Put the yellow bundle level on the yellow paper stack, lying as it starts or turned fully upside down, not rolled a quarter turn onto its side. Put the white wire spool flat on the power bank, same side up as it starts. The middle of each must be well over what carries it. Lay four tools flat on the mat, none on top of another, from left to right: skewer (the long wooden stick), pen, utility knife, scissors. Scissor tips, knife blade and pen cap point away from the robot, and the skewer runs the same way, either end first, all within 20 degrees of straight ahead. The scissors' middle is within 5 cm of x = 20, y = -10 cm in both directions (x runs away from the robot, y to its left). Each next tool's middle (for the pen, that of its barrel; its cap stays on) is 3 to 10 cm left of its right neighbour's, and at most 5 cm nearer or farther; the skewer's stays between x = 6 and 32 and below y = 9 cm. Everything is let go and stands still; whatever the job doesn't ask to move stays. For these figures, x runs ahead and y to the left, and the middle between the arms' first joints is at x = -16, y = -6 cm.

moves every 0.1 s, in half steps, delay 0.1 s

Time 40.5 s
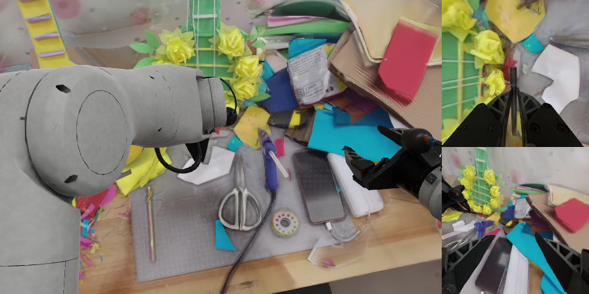C567 R569666328463559571589500546082e585651205 L490698345494596529517529406011e469572284

L514476454501446498490
L509480449501448498490
L502486451501454498490
L495490462500460500490
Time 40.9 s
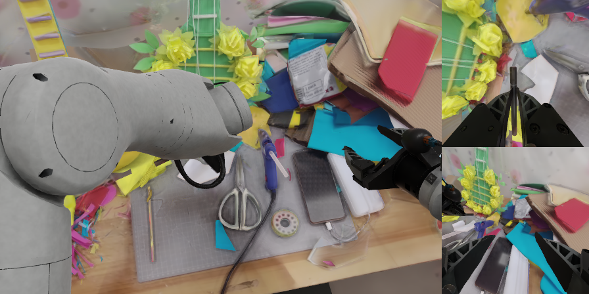C567 R569666328463559571589500546082e585651205 L492695336485596525549530418011e468570284

L495494472500466500490
L485498461501452498490
L475502446501434498490
L467506436500426500490
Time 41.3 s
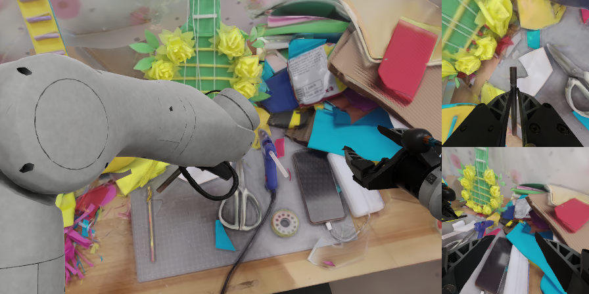C567 R569666328463559571589500546082e585651205 L489695327477595519575530440011e466569284

L466508433500422500490
L466512431498424499490
L465512435498426499490e393562499
L478512451499444498490e383578497
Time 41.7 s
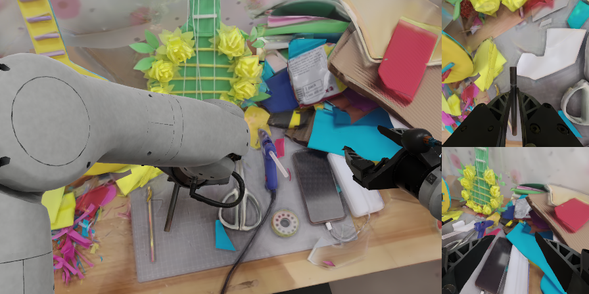C567 R569666328463559571589500546082e585651205 L481696314469595505594531490011e461572284

L492518459496456491490
L498526477499478496490
L498536485499494498490
L500534492
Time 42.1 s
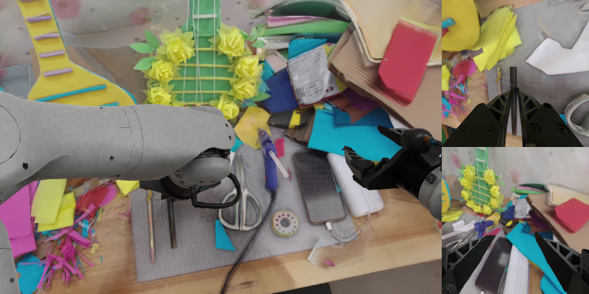C567 R569666328463559571589500546082e585651205 L478700307471596496595529514011e446583283

L501526498e498526499
L501512502e498516499
L502504501
hold
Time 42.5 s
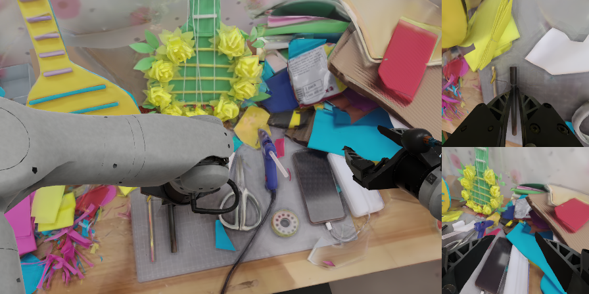C567 R569666328463559571589500546082e585651205 L478705307471596496595529514011e446587283

hold
L501500502500500500514
L501500502500500500510
L502500501500500500507
hold
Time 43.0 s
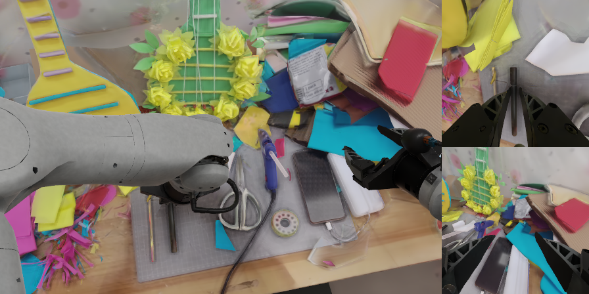C567 R569666328463559571589500546082e585651205 L477705307471596496595529514020e446587283

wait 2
L504482501
L508466500
L499442496503504497500
L485426486506508493500
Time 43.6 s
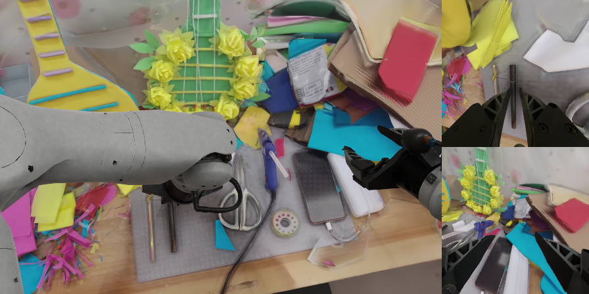C567 R569666328463559571589500546082e585651205 L479701306471596495595529513020e444584282

L450428469508518486500
L425438456509526480500
L402442440510526478500
L399442435510526476500
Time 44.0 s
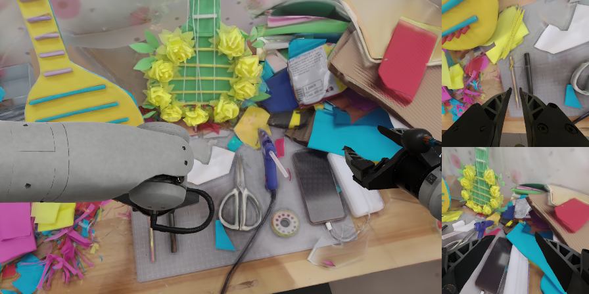C567 R569666328463559571589500546082e585651205 L466687296485599506599515495020e423571265

L401446437510524478500
L408448441510522478500
L436462461508512484500
L464474480507504487500
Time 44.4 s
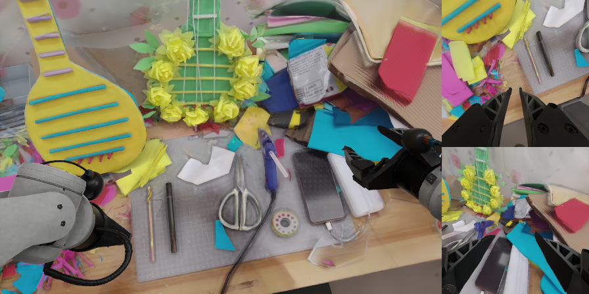C567 R569666328463559571589500546082e585651205 L450679285499599511597503478020e402567237

L485486494506502493500
L495492503
L499496504
hold
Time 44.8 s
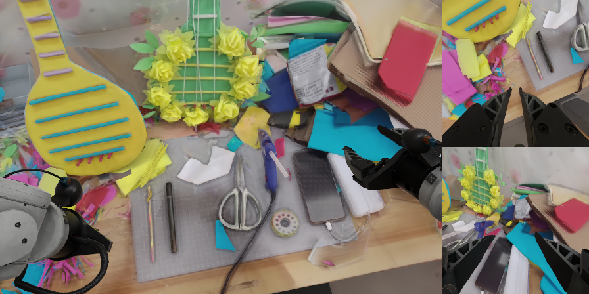C567 R569666328463559571589500546082e585651205 L447676283504599514597500477020e397571224

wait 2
Re504498501
R499498502501498498500e514496502
R499494502502494494500e528490503
R497492503502490492500e542484505
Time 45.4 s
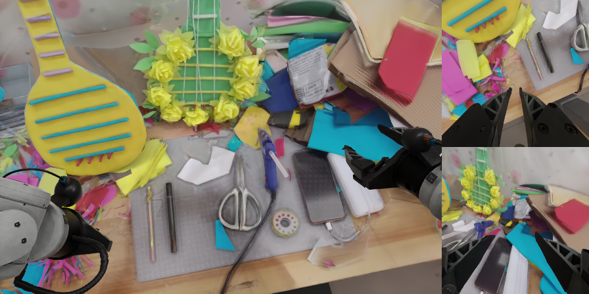C567 R569666328462560571588499547082e587650206 L447676283504599514597500477020e397571224

R497490505503488490500e556478508
R495490505501486488500e567470511
R489492503501484488500e577462516
R485494502502480486500e582454519
